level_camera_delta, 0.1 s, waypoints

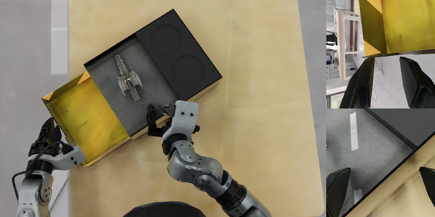R 10 802 148, -18 62 76, 93 37 -8, 78. L -261 813 112, 4 47 88, 15 87 -47, 29. Camera 859, 0 98 19, 100 0 0

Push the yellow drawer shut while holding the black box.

R502508496496499498499 L486504492498498501499
